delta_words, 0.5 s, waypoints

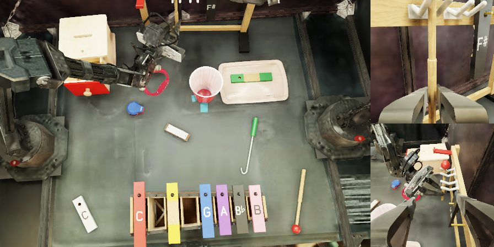R 108 554 510, -94 35 -6, -7 -1 100, 60. L -36 726 537, 50 0 87, 87 2 -50, 9. Camera 854, -1 96 28, 100 1 0

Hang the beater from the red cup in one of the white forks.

R tipaway 0 open 1 L right 5 down 10 away 8 tipright 1 close 9
